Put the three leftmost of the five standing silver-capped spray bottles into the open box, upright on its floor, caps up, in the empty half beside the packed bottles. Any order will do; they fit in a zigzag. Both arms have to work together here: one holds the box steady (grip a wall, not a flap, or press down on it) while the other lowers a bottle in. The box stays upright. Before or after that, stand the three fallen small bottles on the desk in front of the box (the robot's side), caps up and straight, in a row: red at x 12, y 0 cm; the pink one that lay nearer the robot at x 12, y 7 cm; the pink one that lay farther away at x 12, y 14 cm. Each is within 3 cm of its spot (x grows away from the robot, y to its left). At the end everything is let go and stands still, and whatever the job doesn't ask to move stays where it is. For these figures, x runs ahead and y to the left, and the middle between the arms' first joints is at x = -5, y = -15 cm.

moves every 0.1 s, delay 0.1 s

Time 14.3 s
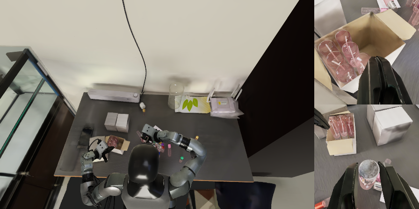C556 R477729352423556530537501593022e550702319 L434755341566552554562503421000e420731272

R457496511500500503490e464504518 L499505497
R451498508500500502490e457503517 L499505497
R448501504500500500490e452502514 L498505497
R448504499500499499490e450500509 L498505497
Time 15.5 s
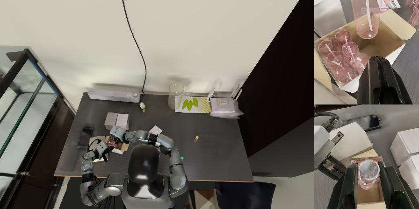C556 R437730349422557527533501594022e515702325 L434755341566552554562503421000e420731272

R499502498 L499505498
R499502498 L499505497
R499502498 L498505497
R500502498 L498505497
R500501499 L499505497
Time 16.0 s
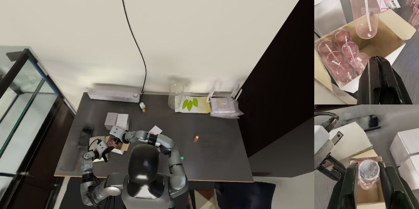C556 R437730349422557527533500594022e515702325 L435755341566552554561503421000e420731272

L499505498
L499505497
L498505497
L498505497
L499505497
L499505498
R500506500 L499505497
R500512500 L498505497
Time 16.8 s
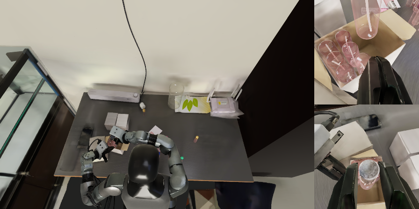C556 R437731349423557527533499594022e515703325 L435755341566552554561503421000e420731272

R499516500 L498505497
R499516500 L499505497
R499517500 L499505498
R499512500 L499505497
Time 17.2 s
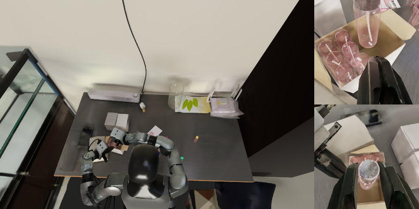C556 R437737349423557527533499594022e515705324 L435755341566552554561503421000e420731272

R499512500 L498505497
R499513501 L498505497
R500516500 L498505497
R499515500 L499505498
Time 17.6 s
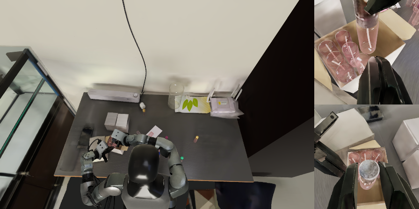C556 R437741349423557527533499594022e515708324 L435755341566552554561503421000e420731272

R499514499 L499505498
R499513499 L499505497
R500511500 L499505497
R499509500 L499505497
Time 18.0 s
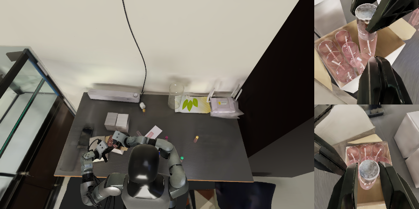C556 R437746349423557528533499594022e514711323 L435755341566552554561503421000e420731272

R499508499 L498505497
R499509499 L498505497
R499508499 L498505497
R499507499 L499505497
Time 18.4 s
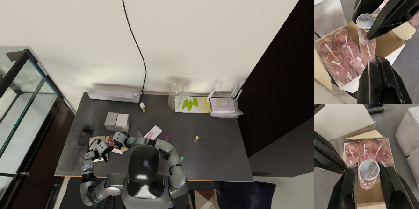C556 R437749349423557528533499594022e514712322 L435755341566552554561503421000e420731272

R499506498 L499505498
R499506498 L499505497
R499506498 L498505497
R499505499 L499505497
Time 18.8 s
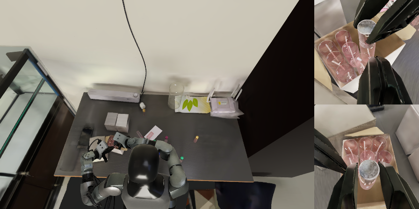C556 R437751349423557528533499594022e514713322 L435755341566552554561503421000e420731272

R499505499 L499505497
R498505498 L499505497
R499505498 L498505497
R499505498 L498505497
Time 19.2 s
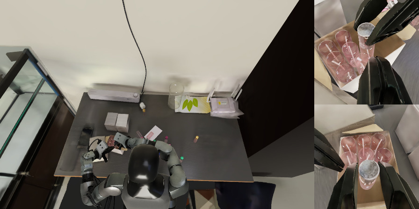C556 R437752349423557528534499594022e514714321 L435755341566552554561503421000e420731272

R499505498 L499505497
R499505499 L499505497
R498505498 L499505497
R498505497 L498505497
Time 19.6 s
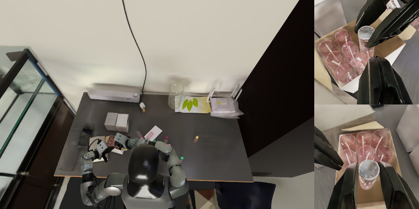C556 R437754350423557528534499594022e514715321 L435755341566552554561503421000e420731272

R499504498 L498505497
R499503498 L499505497
R499502498 L499505497
R499501497 L499505497
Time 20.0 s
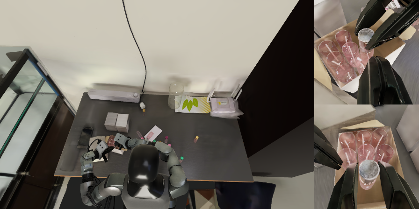C556 R437755350423557528534499594022e513715321 L435755341566552554561503421000e420731272

R499501497 L498505497
R499501497 L499505497
R499500498 L499505497
R499500498 L499505497
L499505497
L498505497
L498505497
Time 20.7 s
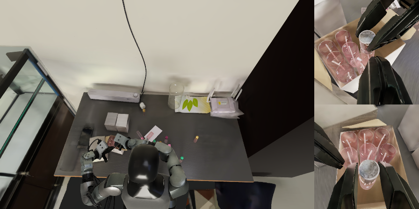C556 R437755349423557528533499594022e513715321 L435755341566552554561503421000e420731272

L499505497
L499505498
L499505497
R500500500499500500514 L498505497
R500499500499500500506 L498505497
L499505497
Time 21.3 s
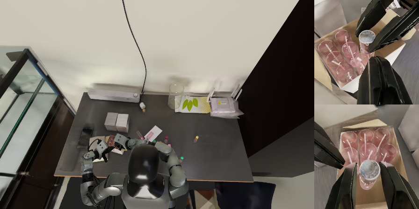C556 R437755349422557527533499594031e513715321 L435755341566552554561503421000e420731272

L499505497
L499505497
L499505497
L498505497
R500494501 L498505497
R500488501 L499505497
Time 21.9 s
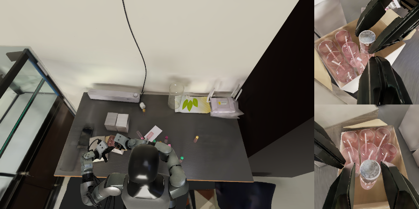C556 R437755349423557527533500594028e513715321 L435755341566552554561503421000e420731272

R499483499 L499505497
R500483500501500500500 L499505497
R500489500 L499505497
R501495500 L499505497
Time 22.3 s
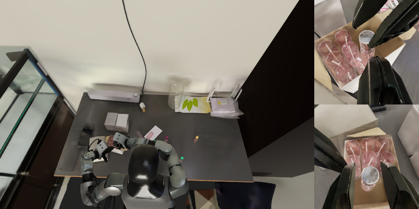C556 R437749349422557527532500595028e514713322 L435755341566552554561503421000e420731272

L498505497
L498505497
L499505497
L499505497
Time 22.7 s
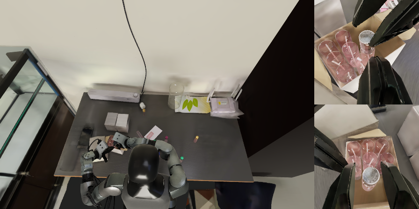C556 R437749349422557527532499595028e514712322 L435755341566552554561503421000e420731272

L499505497
L499505497
L499505497
L499505497
L498505497
L498505497
L499505497
R501500501e502500500 L499505498
R504499504501498501500e505499502 L499505497
R509497508502496502500e510498503 L498505497
R515496511504492502500e516496505 L498505497
R520496512505489501500e520494506 L499505497
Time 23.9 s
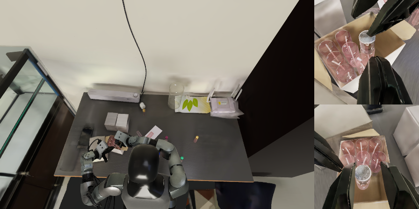C556 R440748352421555526530499595028e518711323 L435755341566552554561503421000e420731272

R526496511506486500500e524492506 L499505497
R532495509506484500500e527490505 L499505497
R538496505506481498500e530489504 L498505497
R544499499505479495500e531488502 L498505497
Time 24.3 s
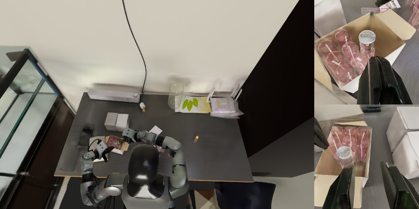C556 R450747356418554517517494598028e526709325 L435755341566552554561503421000e420731272

R549501495504478492500e531487499 L499505497
R555503491503478490500e531486497 L499505498
R558505487501478489500e530486495 L499505497
R559506484500479488500e528486494 L498505497
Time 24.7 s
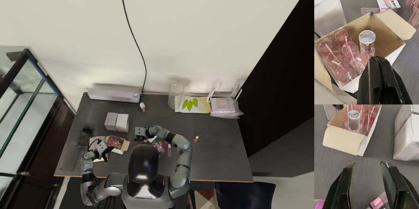C556 R471747354422562497489490599028e538704324 L435755341566552554561503421000e420731272

R558506482499480487500e524488493 L499505497
R554505482498483487500e522489492 L499505497
R547504483497486488500e517491493 L498505497
R537503487497489490500e513492494 L498505497
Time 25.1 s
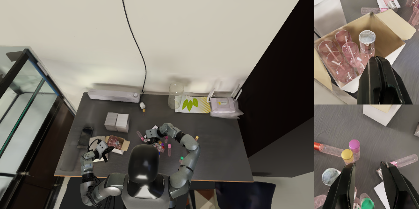C556 R488749348432571482469495595028e546701321 L435755341566552554561503421000e420731272

R525502492498493494500e508495496 L498505497
R513501497500497497500e504497498 L499505497
R507500501 L499505498
R503500502 L499505497
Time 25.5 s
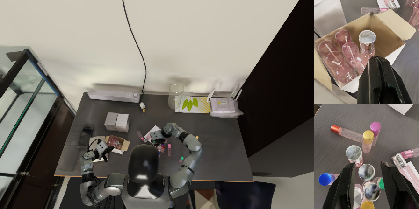C556 R495749345438575474461499592028e549699320 L435755341566552554561503421000e420731272

R502500502 L498505497
R502500502 L499505497
R503500502 L499505497
R502500502 L499505497
R502500502 L498505497
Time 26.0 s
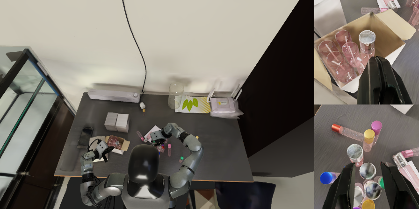C556 R496749345439575475461499592028e549699320 L435755341566552554561503421000e420731272

L498505497
L498505497
L499505497
L499505498
